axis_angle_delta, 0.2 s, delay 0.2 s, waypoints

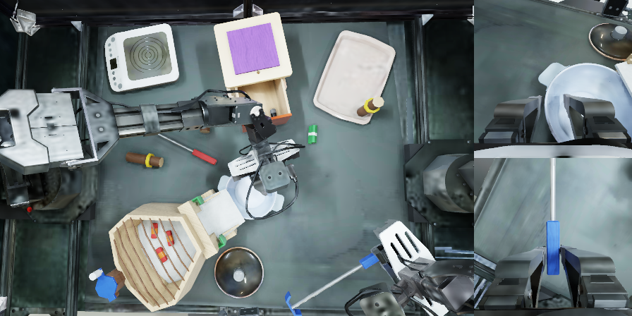R -138 -249 151, -9 16 -98, 85 52 1, 14. L -14 -54 44, -70 -24 -67, -36 93 4, 25. Camera -1 5 702, 9 3 -100, 0 -100 -3

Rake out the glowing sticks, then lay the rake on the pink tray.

right position: 0.0 0.0 0.0; rotation: -0.33 -0.06 0.94 0.7; gripper: 0.0
left position: 0.4 0.1 0.8; rotation: -0.55 -0.64 -0.54 0.5; gripper: 2.6
